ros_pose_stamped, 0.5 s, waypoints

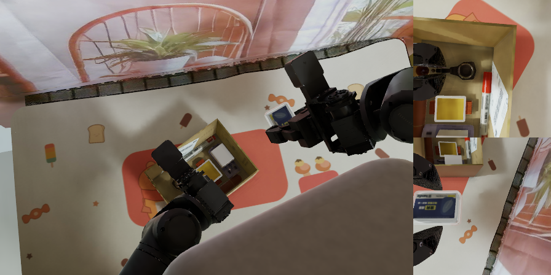R 374 -163 159, 34 17 -93, 37 -93 -4, 59. L 276 58 25, 17 11 -98, 51 -86 -1, 8. Camera 148 48 1028, 25 -5 -97, -19 -98 0
right_pose: {position: {x: 0.3741, y: -0.1634, z: 0.1589}, orientation: {x: -0.964, y: -0.182, z: -0.184, w: 0.054}}
right_gripper: {position: 0.0592}
left_pose: {position: {x: 0.2757, y: 0.0580, z: 0.0247}, orientation: {x: -0.960, y: -0.262, z: -0.099, w: 0.031}}
left_gripper: {position: 0.0076}

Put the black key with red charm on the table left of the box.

right_pose: {position: {x: 0.3741, y: -0.1634, z: 0.1590}, orientation: {x: -0.964, y: -0.183, z: -0.186, w: 0.054}}
right_gripper: {position: 0.0528}
left_pose: {position: {x: 0.2761, y: 0.0552, z: 0.0586}, orientation: {x: -0.958, y: -0.262, z: -0.113, w: 0.030}}
left_gripper: {position: 0.0002}
